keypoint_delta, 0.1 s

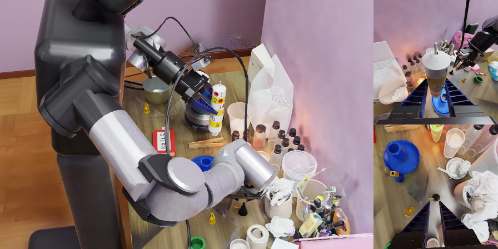R 162 1038 822, 4 90 43, 100 -2 -5, 25. L 95 879 1038, 79 37 -50, -49 -11 -86, 40. Camera 1110, 0 67 74, 100 0 0

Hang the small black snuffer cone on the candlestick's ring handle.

R506502497493501499502501498 L501499503521504534482493465
